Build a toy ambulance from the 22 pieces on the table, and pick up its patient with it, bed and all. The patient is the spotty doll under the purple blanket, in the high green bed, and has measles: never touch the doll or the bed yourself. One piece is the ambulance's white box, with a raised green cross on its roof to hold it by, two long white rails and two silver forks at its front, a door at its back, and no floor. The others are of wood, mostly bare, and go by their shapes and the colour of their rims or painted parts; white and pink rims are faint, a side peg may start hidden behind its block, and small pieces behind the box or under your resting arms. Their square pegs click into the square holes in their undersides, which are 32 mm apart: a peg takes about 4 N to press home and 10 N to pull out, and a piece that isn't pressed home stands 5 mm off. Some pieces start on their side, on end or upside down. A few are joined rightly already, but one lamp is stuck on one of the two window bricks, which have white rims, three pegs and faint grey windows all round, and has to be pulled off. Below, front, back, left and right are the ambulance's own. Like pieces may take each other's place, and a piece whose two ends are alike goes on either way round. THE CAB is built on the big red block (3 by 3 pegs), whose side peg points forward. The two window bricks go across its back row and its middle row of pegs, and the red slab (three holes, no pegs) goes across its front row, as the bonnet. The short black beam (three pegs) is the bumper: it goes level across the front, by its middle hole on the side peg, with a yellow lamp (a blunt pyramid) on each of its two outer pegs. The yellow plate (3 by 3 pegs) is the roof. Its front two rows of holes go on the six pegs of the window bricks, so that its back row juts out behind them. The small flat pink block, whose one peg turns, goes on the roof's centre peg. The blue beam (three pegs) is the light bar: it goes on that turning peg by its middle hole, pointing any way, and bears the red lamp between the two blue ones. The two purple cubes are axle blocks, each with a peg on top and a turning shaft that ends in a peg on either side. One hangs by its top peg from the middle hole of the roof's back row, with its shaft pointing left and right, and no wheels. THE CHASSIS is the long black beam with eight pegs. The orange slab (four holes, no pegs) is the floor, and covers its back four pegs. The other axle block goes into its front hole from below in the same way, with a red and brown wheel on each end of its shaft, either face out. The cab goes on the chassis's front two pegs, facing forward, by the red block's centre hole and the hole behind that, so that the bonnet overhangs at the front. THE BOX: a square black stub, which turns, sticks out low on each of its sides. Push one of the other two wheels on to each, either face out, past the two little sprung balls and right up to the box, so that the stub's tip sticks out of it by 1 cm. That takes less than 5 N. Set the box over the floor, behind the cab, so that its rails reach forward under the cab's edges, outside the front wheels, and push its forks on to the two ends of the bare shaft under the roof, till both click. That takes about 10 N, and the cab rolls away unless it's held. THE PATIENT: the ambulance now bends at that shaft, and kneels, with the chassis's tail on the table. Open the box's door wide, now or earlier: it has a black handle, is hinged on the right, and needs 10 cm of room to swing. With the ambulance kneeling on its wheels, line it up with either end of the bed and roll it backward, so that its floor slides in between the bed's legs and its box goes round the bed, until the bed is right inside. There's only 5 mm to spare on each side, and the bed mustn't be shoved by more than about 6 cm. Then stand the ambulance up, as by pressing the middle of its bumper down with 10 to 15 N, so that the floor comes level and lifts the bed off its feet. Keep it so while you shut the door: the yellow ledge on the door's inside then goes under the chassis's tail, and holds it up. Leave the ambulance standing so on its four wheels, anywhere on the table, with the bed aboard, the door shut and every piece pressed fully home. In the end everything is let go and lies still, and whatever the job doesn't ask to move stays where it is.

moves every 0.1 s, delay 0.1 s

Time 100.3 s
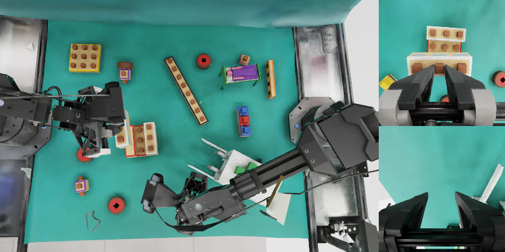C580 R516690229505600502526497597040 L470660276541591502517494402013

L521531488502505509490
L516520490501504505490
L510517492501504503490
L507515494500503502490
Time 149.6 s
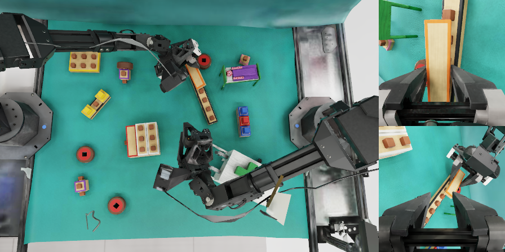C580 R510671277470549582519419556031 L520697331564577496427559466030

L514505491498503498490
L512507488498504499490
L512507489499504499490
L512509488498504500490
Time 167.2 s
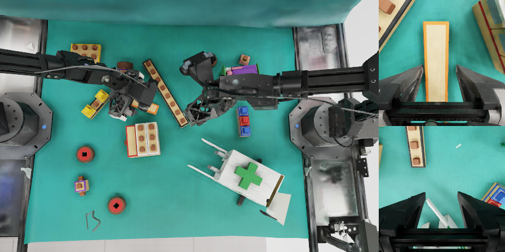C580 R526678290492600502586506551047 L474704302528595488467498406047

hold
R515498499 L503494502501501499500
R529495498 L506488503502501498500
R527492498 L507487503502500497500
R529493498500500500500 L508483503502500496500
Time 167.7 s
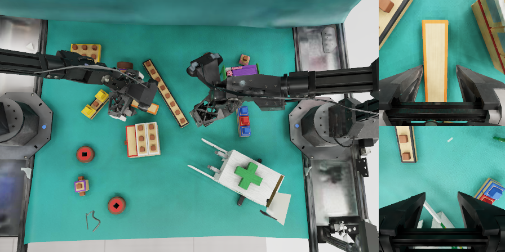C580 R533678290493600501586505551047 L473704302527596488467497406047

R534497497 L508481503501501496500
R531498497500499499500 L508481503501501496500
R518499498 L509476502502502498500
R507501499500500499500 L509470502502502500500
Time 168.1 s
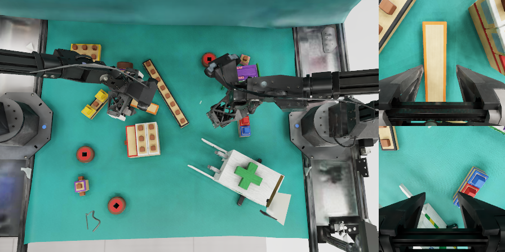C580 R543679289495600501586503551047 L474700302527595487467497406047

L508470500503503506500
L507473500504504510500
L507475503507503512505
L506477505509502513505
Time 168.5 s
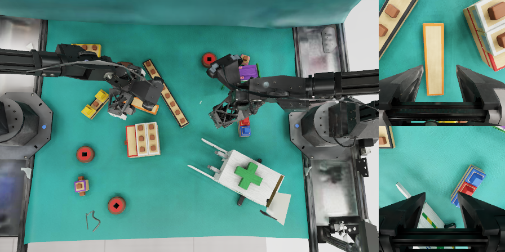C580 R543679289496600501586503551047 L474693301514598490466495406049

L505484505507502508500
L504494507506501505500
L505500508506500504500
L506502508506500504500
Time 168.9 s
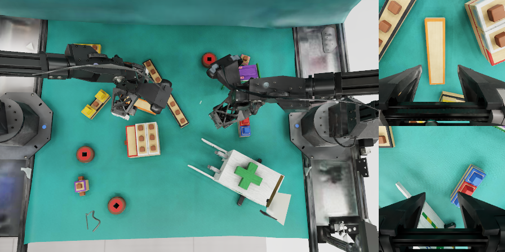C580 R543679289496600501586503551047 L474691302503600496467498406051

L505502504504501502500
L503502502
L502502502
L502503502501501499500
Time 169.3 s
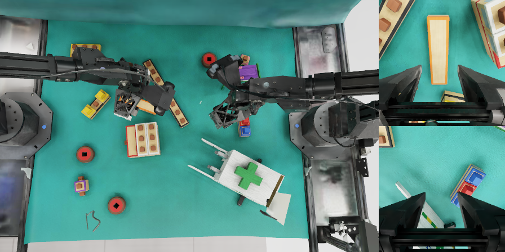C580 R543679289496600501586503551047 L474693303500600499467499406051

L499503501
hold
hold
hold
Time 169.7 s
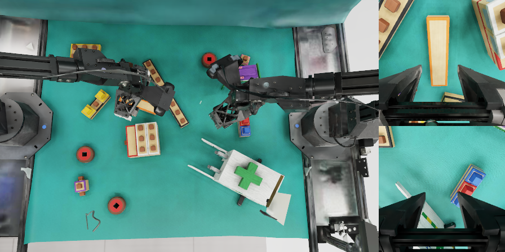C580 R543679289496600501586503551047 L474694303500600499467499406051

L501498501
L501498501
L501498501
hold
L501498501
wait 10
L500508501500499500500
L500517502500498500500
L499522501
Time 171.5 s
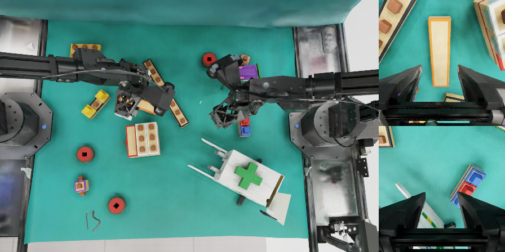C580 R543679289496600501586503551047 L475694303502600500466500406051

L498525499500499501500
L497522499
L496520499
L496517499
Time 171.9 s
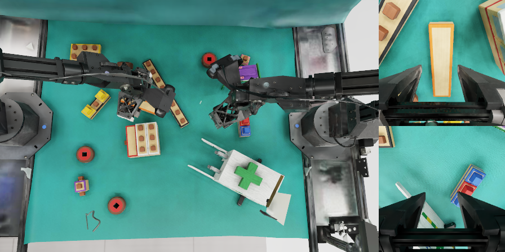C580 R543679289496600501586503551047 L475700303503600500466501406051

L496515498
L496511499
L495509499
L495508499
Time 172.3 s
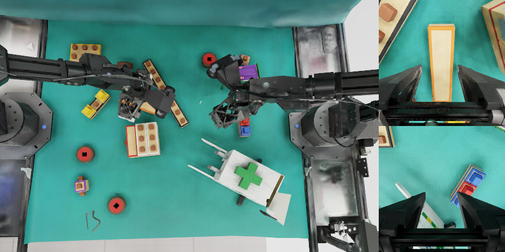C580 R543679289496600501586503551047 L475702304503600500466501406051

L496508499
L496507498
L496507498
L496506499
L498504499
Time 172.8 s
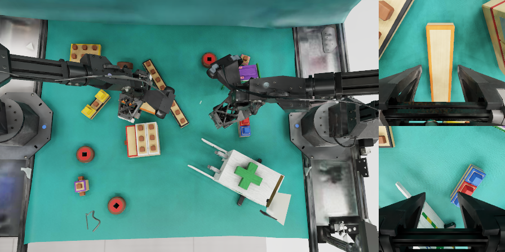C580 R543679289496600501586503551047 L474704303501600500467500406051

L499501500500500501460
L501500500500500500460
L500500500500500500462
L501500500500500500470
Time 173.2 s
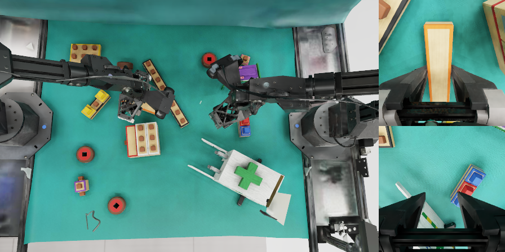C580 R543679289496600501586503551047 L474704303501600500467500406031

L501499500500500499470
L501500500500500500470
L505485503500501498490
L510470505501502496490
L515461511502506495490
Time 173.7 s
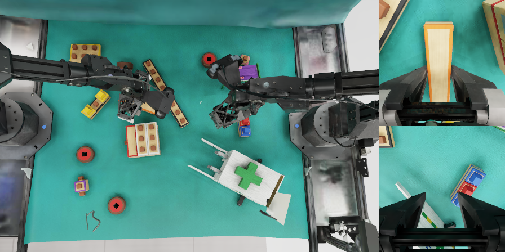C580 R543679289496600501586503551047 L474702303500600500466500406031

L519458516502511494490
L519465521502515495490
L517471526502517496490
L518474528502518496490
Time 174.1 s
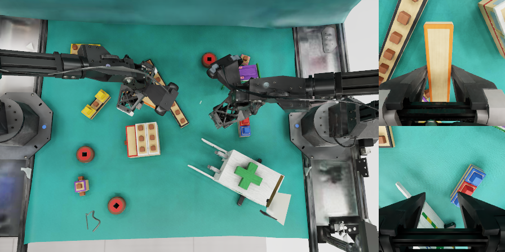C580 R543679289496600501586503551047 L479692308504600501450502414031

L518474529502519497490
L517481529502519498490
L516487530502519500490
L514493530501518501490
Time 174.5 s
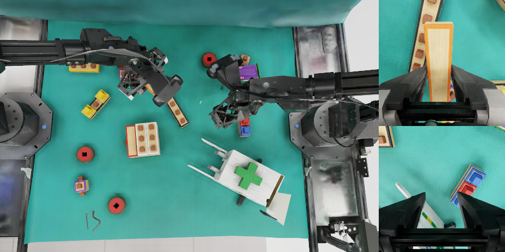C580 R543679289496600501586503551047 L484686317505600502430505429031

L514496529500518501490
L510497521500511500490
L507502516500507500490
L506506512500506499490
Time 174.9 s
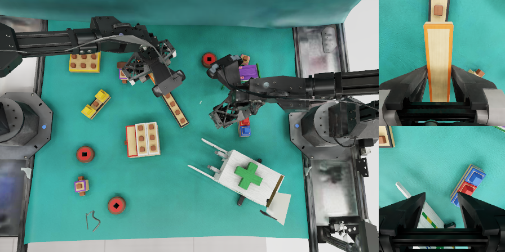C580 R543679289496600501586503551047 L487687323502600501419503442031

L506508511500506500490
L506506512500504499490
L505502511501503499490
L503501507
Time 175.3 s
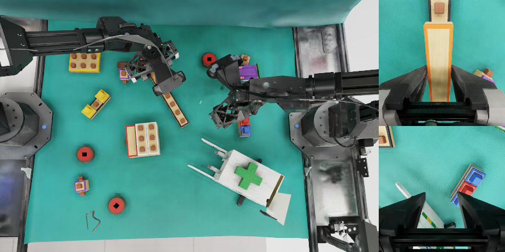C580 R543679289496600501586503551047 L488691326501600501415501447031

L501501503
L500502502500500499490
L497505501
L496506500499501501490
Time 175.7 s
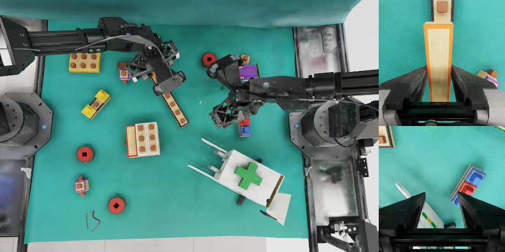C580 R543679289496600501586503551047 L488693326502600501415502447031

L497503500
L498500501
hold
hold
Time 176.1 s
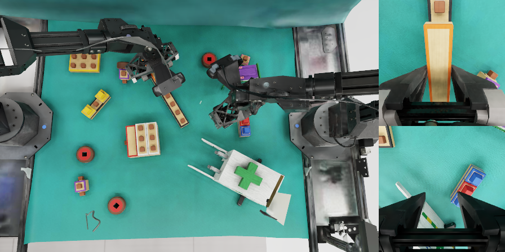C580 R543679289496600501586503551047 L488693326501600501415502448031

hold
hold
hold
hold
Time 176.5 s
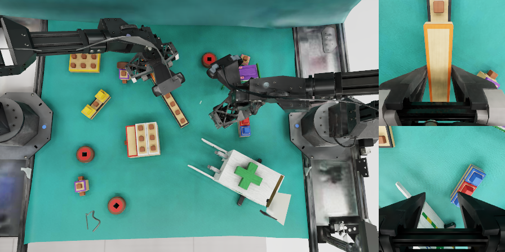C580 R543679289496600501586503551047 L487693326501600501414501448031

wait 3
L499501502
L499501503499499500490
L499503502
L501504501
L501505499
L501507499
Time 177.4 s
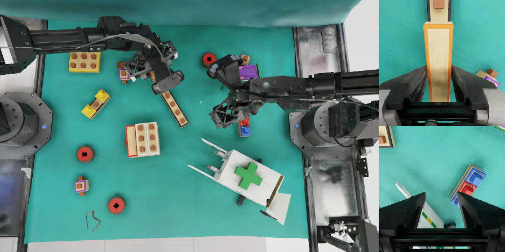C580 R543679289496600501586503551047 L487694327501600500415501447031

L502507499
L501508499
L500507498
L500505498
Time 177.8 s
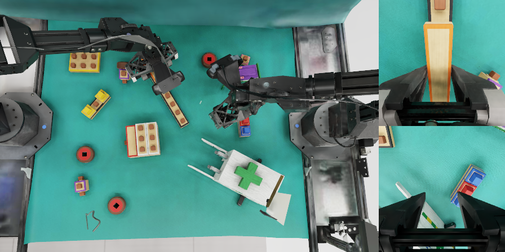C580 R543679289496600501586503551047 L487695327501600500415501447031

L500503498
L501502499
L501503499
L501502498
hold
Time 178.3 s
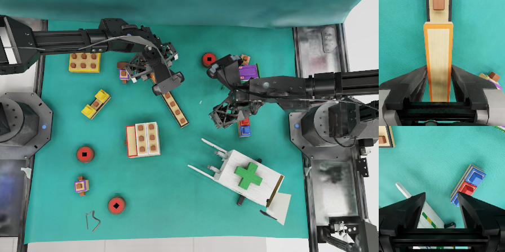C580 R543679289496600501586503551047 L487696327501600500415500447031

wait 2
L500500500
L500501501
hold
L500502499
L500502499
L500502499
L500503499
L500502499
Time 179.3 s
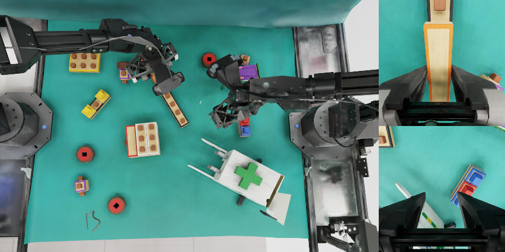C580 R543679289496600501586503551047 L487697327501600500415501447031

L500503498
L500503499
L499504498
L499504499
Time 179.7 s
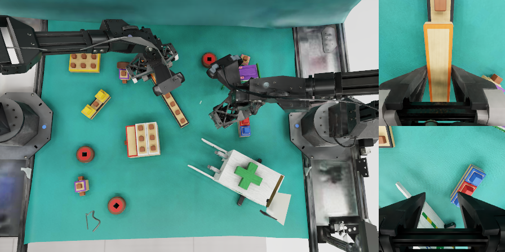C580 R543679289496600501586503551047 L487697327501600500415501447031

L498505499
L499507498
L499508498
L498509498
L500500500500500500490
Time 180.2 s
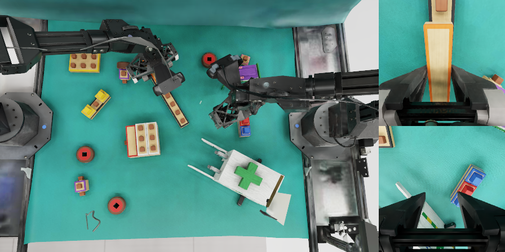C580 R543679289496600501586503551047 L488697327502600500415501447031

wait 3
L503497501
L506492502500502500490
L503487501
L500483499
L500488498
L500493499501501499490
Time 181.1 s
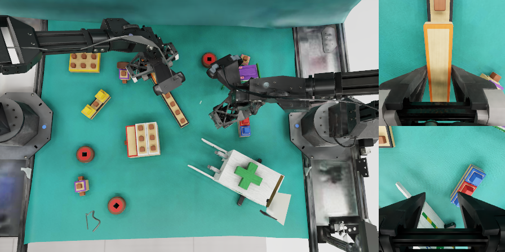C580 R543679289496600501586503551047 L487696327500600499415500448031

L500498499
L500499499
L500501499
L500502499
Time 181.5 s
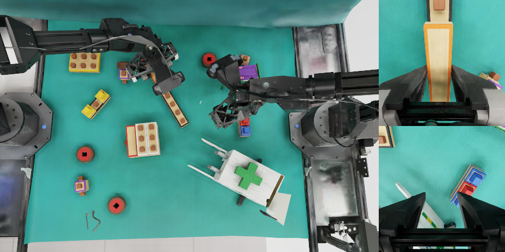C580 R543679289496600501586503551047 L487696327500600500415500448031

L500503499
L500503499
L500502499
hold
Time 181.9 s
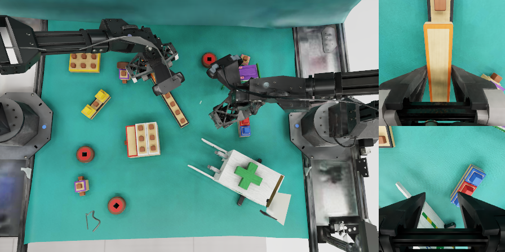C580 R543679289496600501586503551047 L487697327501600500415501448031

hold
hold
hold
L499500498
L499501498
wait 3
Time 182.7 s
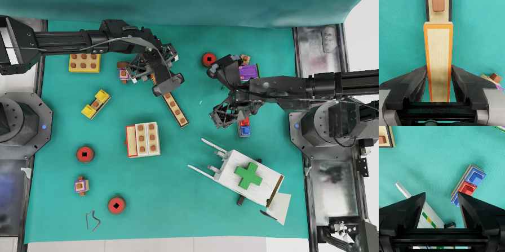C580 R543679289496600501586503551047 L487697326501600500414501448031

hold
hold
L501499500499500500490
L501500499
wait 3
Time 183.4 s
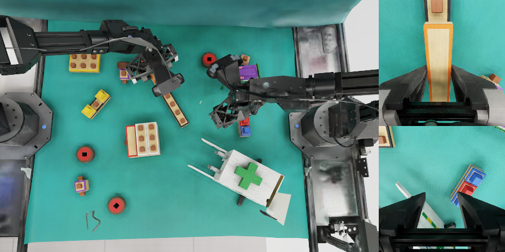C580 R543679289496600501586503551047 L487697326500600499414500448031

L501502500
L500502500
L500502501
L500504501
L500505501
L500505501
L500500500
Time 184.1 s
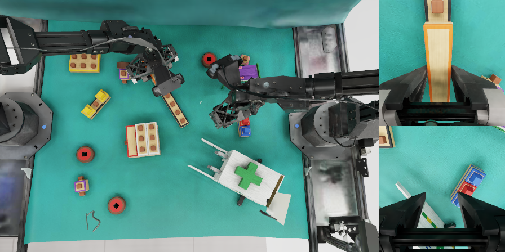C580 R543679289496600501586503551047 L487698326501600499414500448031

L500500500
L501498500
L502499501
L502499501
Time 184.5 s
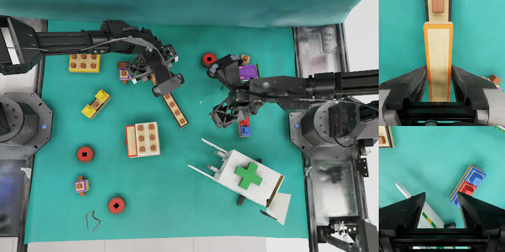C580 R543679289496600501586503551047 L487698326500600499414500448031

L502499501
L502498501
L501498501
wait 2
L501500501
L500502500
L500503501
L500505500
L500505500
L499506500
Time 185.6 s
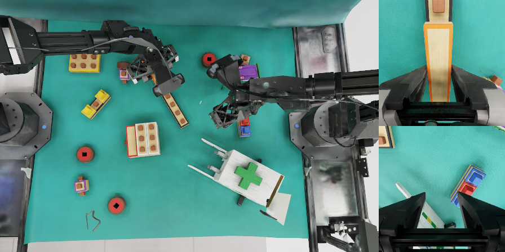C580 R543679289496600501586503551047 L487698326501600499414500448031

L499505499
L497506499
L497507499
L495507498
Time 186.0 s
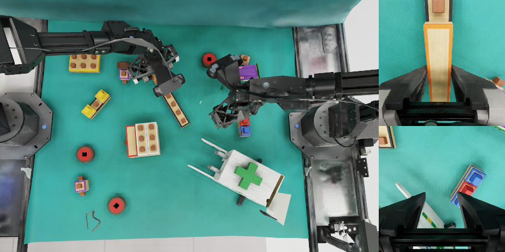C580 R543679289496600501586503551047 L488699327502600499414501448031

L494509498
L494510497499500502490
L492510498499500503490
L493511497499500503490
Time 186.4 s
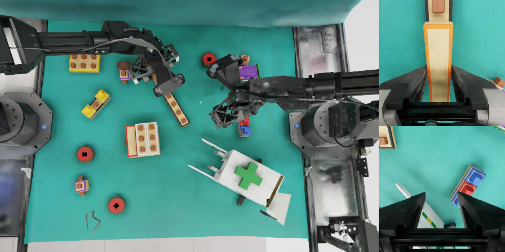C580 R543679289496600501586503551047 L488699327502600500414501448031

L493513497499500503490
L491514497499500504490
L491515496499500504490
L491516496498500504490
L490517496498500504490
L490518496498500504490
L488519496498500505490
L489519495498500505490
L489519496498500505490
L488519496498500505490
L487519495498500505490
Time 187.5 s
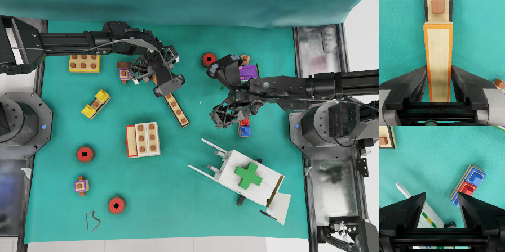C580 R543679289496600501586503551047 L488700326501600499414501448031

L488519495498500505490
L487520495498500505490
L486521495498500505490
L500500500500500500490
hold
L498503499
L499503499
R515498499 L499503499500500500518
R530496498500500501500 L498503499500500501518
R531497497 L498502500500500501515
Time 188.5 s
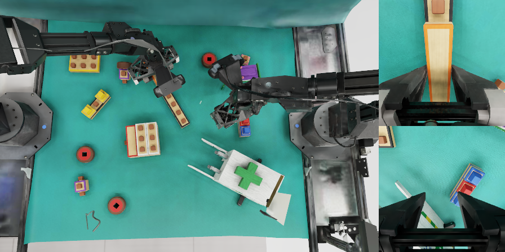C580 R547677289495600501586504551047 L488701326501600499414501448046

R534501497 L498501499
R539506496
R535506496
R522506498 L503488501501500498500
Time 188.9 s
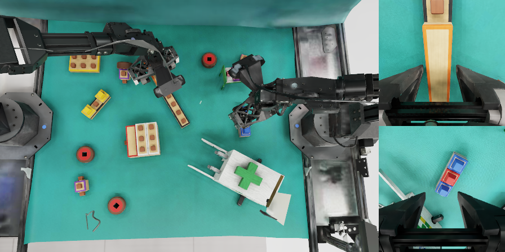C580 R556677288493600501586505551047 L488701326501600499414500448047

R511506499 L508478503502500496500
R507507500 L507468503502500496500
R505506500 L507462503502500496500
R504505500 L508460500501503496500
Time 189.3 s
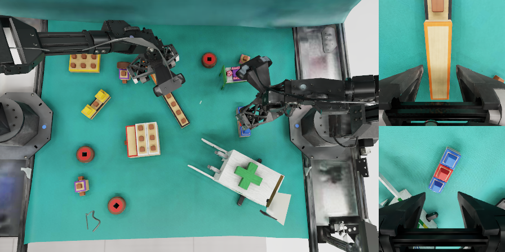C580 R560678288493600501586505551047 L488696327501600500414501449047

R504504500 L509460499501505496500
R504504500 L511473494501511498500
R503504500 L513484490501516499500
R502503500 L516490487501519499506
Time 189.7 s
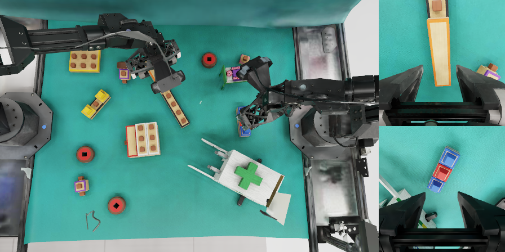C580 R560678288494600501586504551047 L489689325501600499410501456047

L516492486500520498506
L517494486500521498500
L516494485500521498500
L516494485501521499500
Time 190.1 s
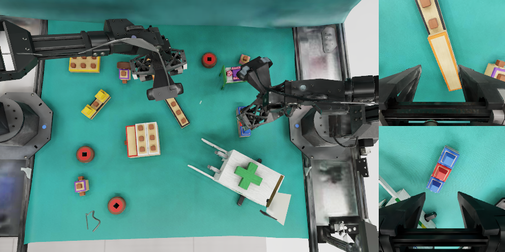C580 R560678288494600501586504551047 L494687320501600499401501484053

L516494484501521499500
L516494484501521499500
L515495484500521499500
L514495484500521499500
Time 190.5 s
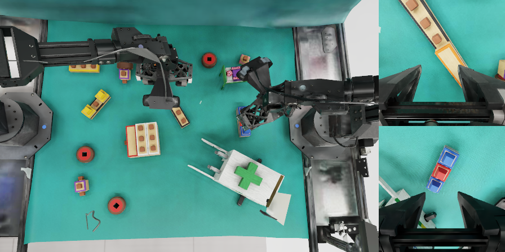C580 R561679288495600501586504551047 L498686314501600500401501510053

L514494484500521499500
L513494483500521499500
L513494483500521498500
L513495483500521498500
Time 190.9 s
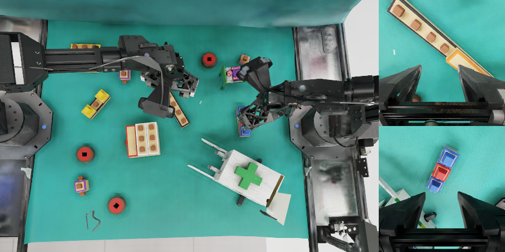C580 R561679288495600501586504551047 L501685308501600499407501536053

L513494482500521498500
L512495482500521499500
L512494481501521499500
L512494481500521499500
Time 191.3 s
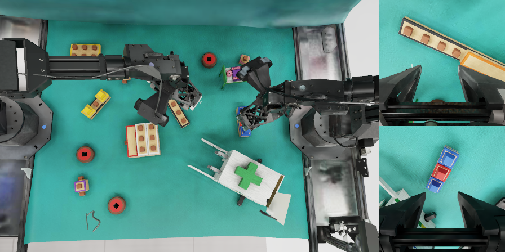C580 R561679288495600501586504551047 L505684302501600499420501559053

L512494481500521499500
L511494482500521499500
L510496482500520499500
L507502486500515499500
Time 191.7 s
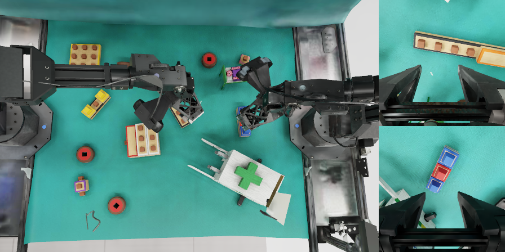C580 R561679288495600501586504551047 L507684296501600499435501576053

L504507490500510500500
L502510494500506500500
L501509495500504500500
L499509496500504501500
